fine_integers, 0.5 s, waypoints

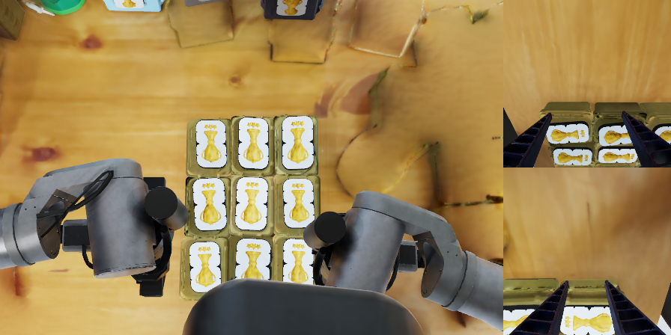R 207 -95 34, 0 0 -100, -100 -8 0, 51. L 214 149 80, -1 0 -100, 100 9 -1, 95. Camera 136 10 1130, 19 2 -98, 9 -100 0
20728,-9545,3399,-23099,21284,53,5064,21437,14897,8027,-21130,-23165,69,9461

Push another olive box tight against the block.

25467,-13426,9330,-23094,21262,-68,10260,22341,15173,9240,-21164,-23124,80,10325
